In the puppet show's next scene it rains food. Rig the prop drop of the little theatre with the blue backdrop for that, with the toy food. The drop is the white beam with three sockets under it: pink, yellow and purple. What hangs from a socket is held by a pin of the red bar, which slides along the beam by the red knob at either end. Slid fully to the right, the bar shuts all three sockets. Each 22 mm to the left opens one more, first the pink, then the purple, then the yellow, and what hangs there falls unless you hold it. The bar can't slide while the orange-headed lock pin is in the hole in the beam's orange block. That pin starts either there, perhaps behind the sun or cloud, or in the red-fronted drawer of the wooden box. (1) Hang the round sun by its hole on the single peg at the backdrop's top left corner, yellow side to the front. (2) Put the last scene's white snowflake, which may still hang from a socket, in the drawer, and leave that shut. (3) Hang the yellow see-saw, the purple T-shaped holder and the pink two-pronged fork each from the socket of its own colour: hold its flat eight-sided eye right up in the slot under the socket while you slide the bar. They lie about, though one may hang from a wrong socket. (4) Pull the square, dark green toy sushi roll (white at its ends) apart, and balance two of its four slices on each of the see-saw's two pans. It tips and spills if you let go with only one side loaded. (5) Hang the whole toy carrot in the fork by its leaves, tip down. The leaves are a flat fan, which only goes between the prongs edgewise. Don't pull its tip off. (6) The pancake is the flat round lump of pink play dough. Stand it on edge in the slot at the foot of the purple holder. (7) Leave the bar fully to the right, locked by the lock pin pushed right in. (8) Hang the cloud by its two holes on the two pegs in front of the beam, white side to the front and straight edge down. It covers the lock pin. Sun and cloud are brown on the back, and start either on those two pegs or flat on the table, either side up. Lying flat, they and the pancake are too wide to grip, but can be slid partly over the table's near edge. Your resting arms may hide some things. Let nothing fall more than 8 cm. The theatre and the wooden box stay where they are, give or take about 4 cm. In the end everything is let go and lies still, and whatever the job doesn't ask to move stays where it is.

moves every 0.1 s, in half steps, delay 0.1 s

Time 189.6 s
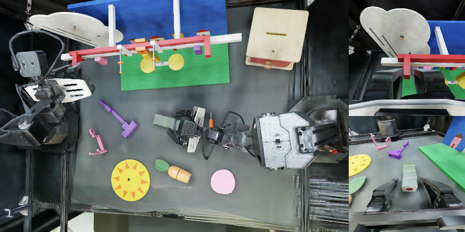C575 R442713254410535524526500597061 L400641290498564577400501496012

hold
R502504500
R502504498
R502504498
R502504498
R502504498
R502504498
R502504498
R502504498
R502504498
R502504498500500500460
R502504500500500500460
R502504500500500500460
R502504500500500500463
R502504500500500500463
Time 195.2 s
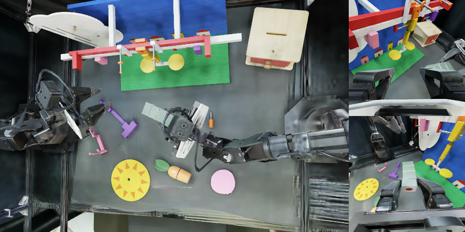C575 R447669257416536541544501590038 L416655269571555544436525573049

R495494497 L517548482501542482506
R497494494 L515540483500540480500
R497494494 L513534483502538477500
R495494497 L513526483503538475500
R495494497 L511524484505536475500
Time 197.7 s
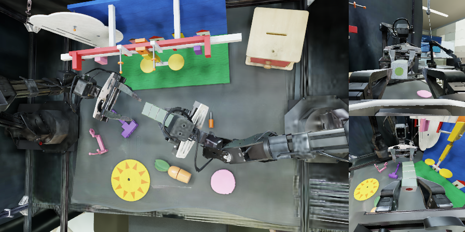C575 R447669257416536541544501590038 L430670261585471457546502589054

R495494497 L508498519500498492500
R495494497 L505496517501496494500
R497494494 L503496516499494496500
R497494496 L503494516499492496500
R497494496 L501494516499492496500
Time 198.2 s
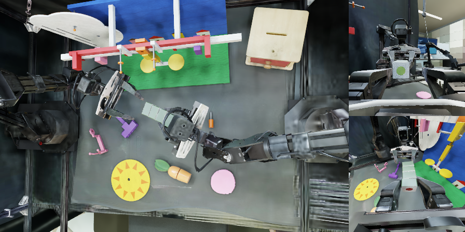C575 R447669257416536541544501590038 L430670261583469454548500588054

R497494496 L501494516499492496500
R497494496 L501492516499492496500
R497494496 L503494516500492498500
R498496498 L503494516500492498500
R498496500 L503494516499492496500
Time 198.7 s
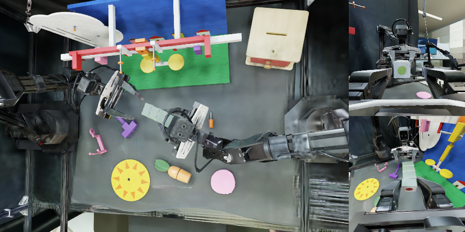C575 R447669257416535540543500590038 L430670262583469454548500588054

L501494514499492496500
L501492514499492496500
L503494514500492498500
L503494514500492498500
L501492514499492496500
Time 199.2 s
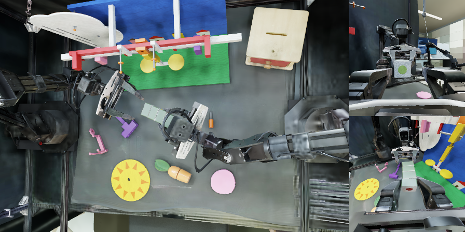C575 R447669257416535540543500590038 L430670262583469454548500588054

L501492514499492496500
L502490520499492496500
L503488526500492498500
L503486526498492498500
L502488522498492498500
L501486514499492496500
L502488508501492496500
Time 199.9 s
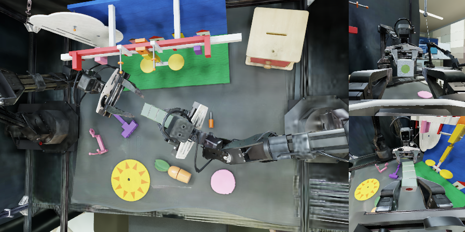C575 R447669257416535540543500590038 L431670263584469455548501588054

L500492502499492496500
L500494500499492496500
L498494500499494496500
L498496502499494496500
L499496506498494498500
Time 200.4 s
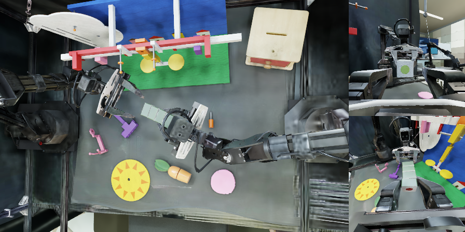C575 R447669257415535540543500590038 L431670263584468455547500588054

L499496506498494498500
L499498506498494498500
L499498506498494498500
L499496506498494498500
L499496506498494498500
L499498506498494498500
L499498506498494498500
L499496506498494498500
L499498506498494498500
L499498506498494500500
L499498506498494498500
L499498506498494498500
L499496506498494498500
L499498506498494498500
L499498506498494498500
L499498506498494498500
L499496506498494498500
L499496506498494498500
L499498504
L499498504
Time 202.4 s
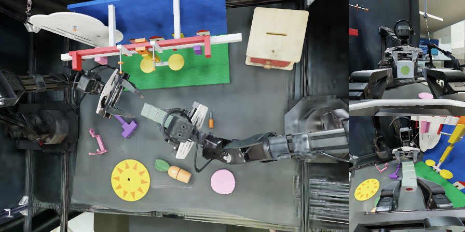C575 R447669257415535540543500590038 L431670263584468456547500588054

hold
hold
hold
hold
hold
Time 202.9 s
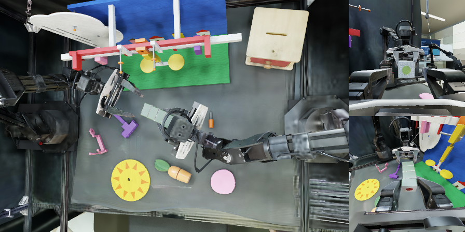C575 R447669257415535540543500590038 L431670264584467457545501589054

L513498493502498500500
L526496487502496502500
L537494479
L539492482504498499500
L532490488
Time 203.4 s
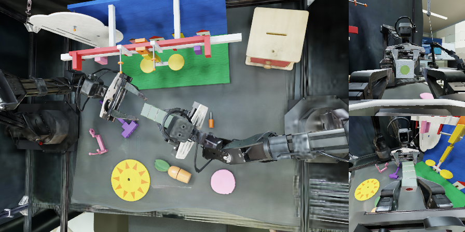C575 R447669257415535540543500590038 L434670261585469458544501590054

L529490492
L526492495
L526494495
L522496498
L520498498
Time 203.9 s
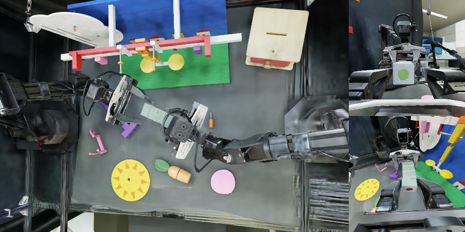C575 R447669257415535540543500590038 L439669258585469458544499590054

L522498498
L522498498
L516498499
L511498502
L509500504
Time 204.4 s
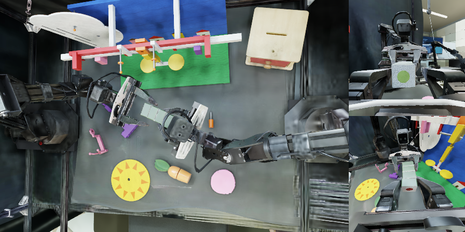C575 R447669257415535540543500590038 L442669257585469458543499590054

L509500504
L505500503
L504498501
L504498501
L504498501
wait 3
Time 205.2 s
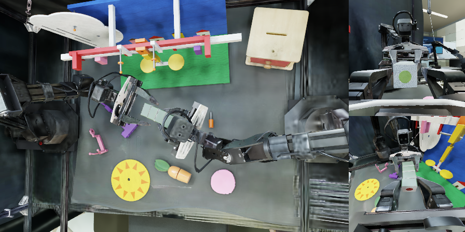C575 R447669257415535540543500590038 L443669257585469459543499590054

hold
L500502502500498500460
L500500500500498498460
L500500500500500500460
L499500496500500500465
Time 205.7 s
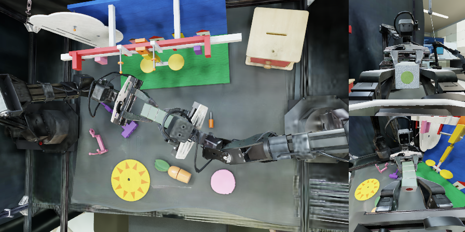C575 R447669257415535540543500590038 L443669258586468459543499590036

L499500496500500500465
L498502498500500500465
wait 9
R510502498 L486500503
R519504494500502498490 L473498505
R528506497 L467498517500496500490
R530506498500504498490 L468494524502490500490
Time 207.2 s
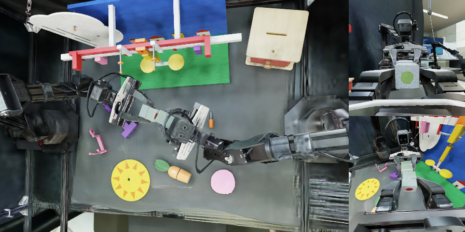C575 R448668257416535541544501590038 L441670257586468459543500590036

R525512514500506498490 L479492537502478498490
R520514529500510498490 L488492541501466496490
R513518548499514496490 L493496546500458498490
R508520562499518496490 L493498548500454498490
R503518569498520498490 L494498552500452498490
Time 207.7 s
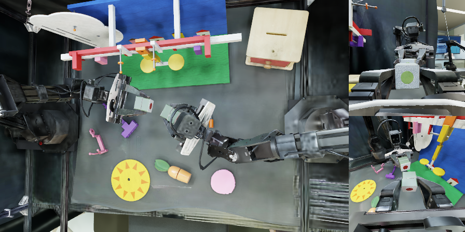C575 R452668262418535546549500587038 L437671265592469478523500597036

R499514569498520500490 L494498552500452498490
R496508566498520500490 L494498552500452498490
R498504562500518500490 L495500548500456498490
R498504543498512500490 L495498536500466498490
R499508537498510500490 L495502529500474500490
